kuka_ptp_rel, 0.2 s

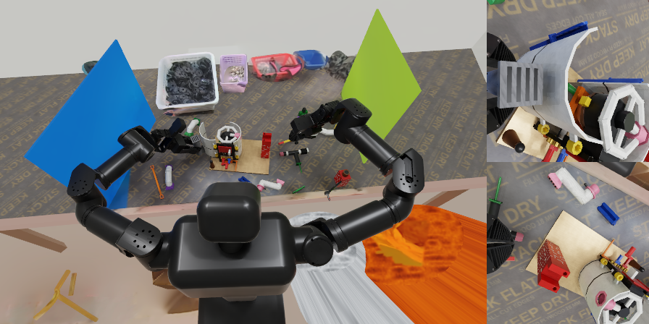R joints 57 -112 -62 -102 -27 0 70, 480 -253 225, 13 40 -91, 88 38 29, 0. L joints -84 61 -91 -95 59 30 -34, 544 179 85, 29 -64 -71, -91 -42 1, 34. Camera -167 -34 1178, 49 0 -87, -3 -100 -1

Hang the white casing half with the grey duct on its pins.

L: GRIP(45.5)
